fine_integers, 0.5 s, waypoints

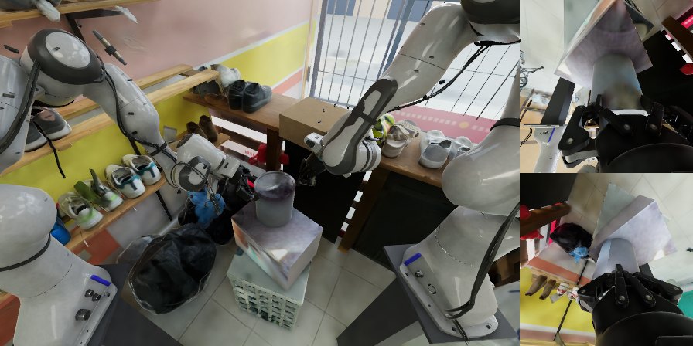R 365 -174 -10, 11 42 -90, -99 1 -12, 0. L 363 -7 -36, 2 -65 -76, 100 2 0, 88. Camera -235 0 624, 73 -3 -69, -6 -100 -2
36548,-17353,-970,-19462,19212,3113,0,36268,-698,-3635,17893,18317,-6556,8817

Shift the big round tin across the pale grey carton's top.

36469,-17937,-1579,-19654,19073,3192,44,35573,969,-4488,17965,18575,-6418,8880
